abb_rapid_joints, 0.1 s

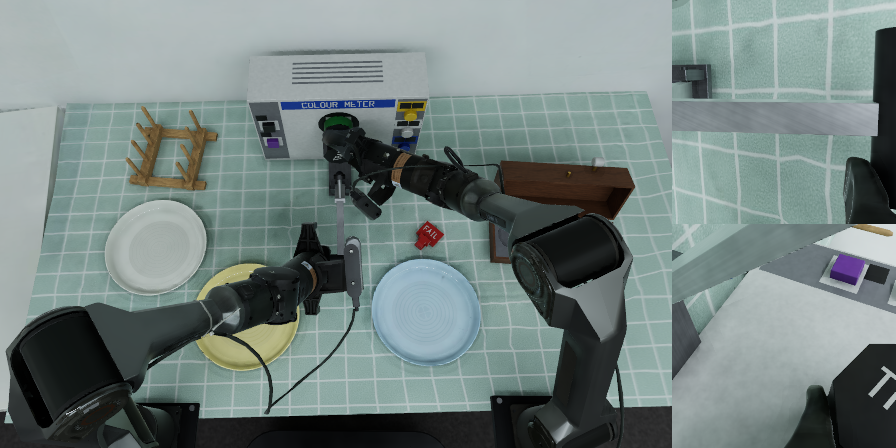R joints 22 119 -68 -54 -38 -73, 453 8 120, 54 77 -34, -2 41 91, 50. L joints -53 98 -46 53 20 -10, 268 32 59, 49 -23 -84, -86 -1 -51, 18. Camera 3 -5 858, 38 2 -92, 0 -100 -2
T_ROB_R: MoveAbsJ [22.5,119.2,-67.8,-54.1,-38.1,-73.3], vmax, fine, tool0;
T_ROB_R: g_MoveTo 49.8;
T_ROB_L: MoveAbsJ [-53.2,97.8,-46.1,53.5,19.7,-10.4], vmax, fine, tool0;
T_ROB_L: g_MoveTo 17.8;

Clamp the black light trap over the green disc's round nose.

T_ROB_R: MoveAbsJ [22.7,119.6,-68.3,-51.7,-37.2,-74.6], vmax, fine, tool0;
T_ROB_R: g_MoveTo 8.2;
T_ROB_L: MoveAbsJ [-53.3,95.3,-48.2,49.4,22.7,-4.9], vmax, fine, tool0;
T_ROB_L: g_MoveTo 0.0;
